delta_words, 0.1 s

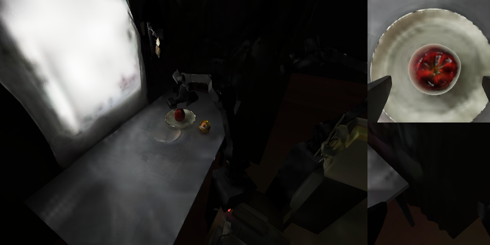R 584 351 913, -24 63 73, 95 0 32, 86. L -19 537 833, -18 93 32, 86 -1 51, 86. Camera 645, 0 62 79, 100 0 0

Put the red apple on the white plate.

R right 0 tipaway 0 open 1 L right 3 up 22 near 4 tipaway 0 open 1
